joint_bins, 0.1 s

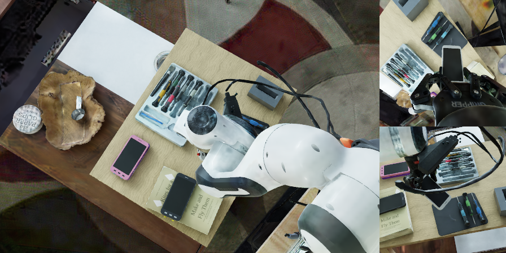R joints -13 16 9 -142 -17 153 -47, 448 -37 353, -8 -9 -99, -84 55 2, 67. Camera 331 192 1643, 16 -17 -97, -74 -68 0

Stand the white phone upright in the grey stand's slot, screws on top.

113 127 136 126 146 131 98 76
